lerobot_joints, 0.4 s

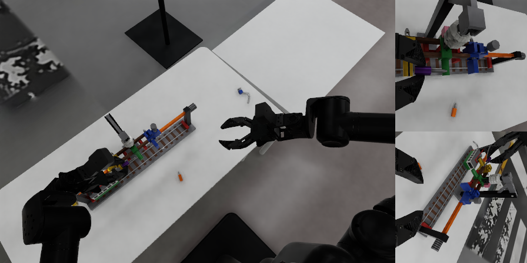R joints 116 -74 -92 -135 -75 14 7, 414 -277 268, 65 50 -57, 61 -80 -1, 45. L joints -66 31 -67 -78 13 27 -64, 580 44 228, 10 -57 -81, -97 12 -20, 13. Camera 242 6 1053, 28 -27 -92, -69 -72 0
{"right_j1.pos": 116.0, "right_j2.pos": -74.4, "right_j3.pos": -92.3, "right_j4.pos": -134.6, "right_j5.pos": -75.0, "right_j6.pos": 13.9, "right_j7.pos": 7.2, "right_grip.pos": 54, "left_j1.pos": -65.7, "left_j2.pos": 31.3, "left_j3.pos": -67.2, "left_j4.pos": -77.8, "left_j5.pos": 12.9, "left_j6.pos": 27.0, "left_j7.pos": -64.2, "left_grip.pos": 16}

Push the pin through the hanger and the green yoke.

{"right_j1.pos": 116.0, "right_j2.pos": -74.4, "right_j3.pos": -92.3, "right_j4.pos": -134.6, "right_j5.pos": -75.0, "right_j6.pos": 13.9, "right_j7.pos": 7.2, "right_grip.pos": 54, "left_j1.pos": -64.9, "left_j2.pos": 27.8, "left_j3.pos": -63.9, "left_j4.pos": -73.5, "left_j5.pos": 4.9, "left_j6.pos": 28.3, "left_j7.pos": -64.7, "left_grip.pos": 0}
